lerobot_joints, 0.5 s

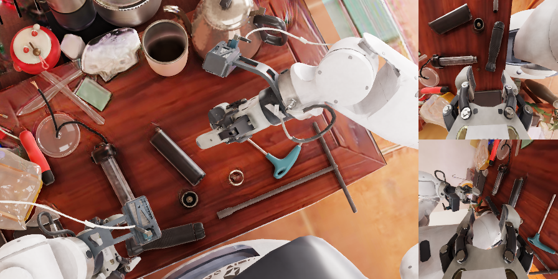R joints -61 -40 63 -121 16 25 70, 339 -52 189, 7 84 -54, 39 -52 -76, 55. L joints 82 -30 -64 -139 27 -35 -71, 243 134 91, 6 -48 -87, -100 -5 -4, 60. Camera 135 32 1205, 19 -8 -98, -38 -92 0
{"right_j1.pos": -61.2, "right_j2.pos": -40.1, "right_j3.pos": 63.4, "right_j4.pos": -121.3, "right_j5.pos": 16.3, "right_j6.pos": 25.5, "right_j7.pos": 69.7, "right_grip.pos": 43, "left_j1.pos": 82.5, "left_j2.pos": -30.1, "left_j3.pos": -63.8, "left_j4.pos": -139.0, "left_j5.pos": 27.5, "left_j6.pos": -34.7, "left_j7.pos": -70.7, "left_grip.pos": 48}

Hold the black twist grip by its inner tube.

{"right_j1.pos": -59.8, "right_j2.pos": -39.7, "right_j3.pos": 61.5, "right_j4.pos": -120.3, "right_j5.pos": 17.8, "right_j6.pos": 24.7, "right_j7.pos": 68.9, "right_grip.pos": 44, "left_j1.pos": 79.5, "left_j2.pos": -28.8, "left_j3.pos": -60.3, "left_j4.pos": -138.6, "left_j5.pos": 27.5, "left_j6.pos": -34.4, "left_j7.pos": -69.3, "left_grip.pos": 47}
